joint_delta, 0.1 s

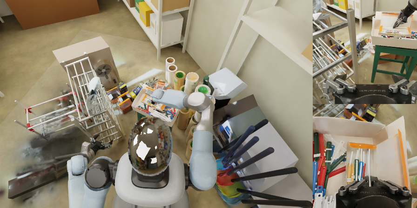R joints 35 83 -99 65 88 -34 5, 685 26 490, 49 14 -86, 81 -43 39, 6. L joints 108 -79 -72 -137 -16 34 42, 299 322 580, 79 -23 -57, -28 -96 1, 104. Camera -172 -21 1708, 56 2 -83, 5 -100 1

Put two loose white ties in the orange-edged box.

R486481495505480555500494
